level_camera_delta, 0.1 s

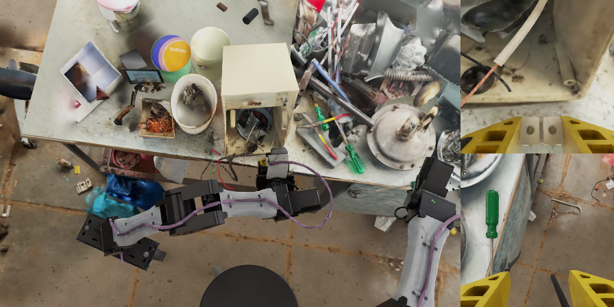R 478 1114 162, 48 88 7, 17 -2 -99, 45. L 115 1251 316, -6 53 84, 100 1 7, 27. Camera 1267, 0 97 26, 100 0 0

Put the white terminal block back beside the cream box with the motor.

R500500500500500500501 L500500500500500500489
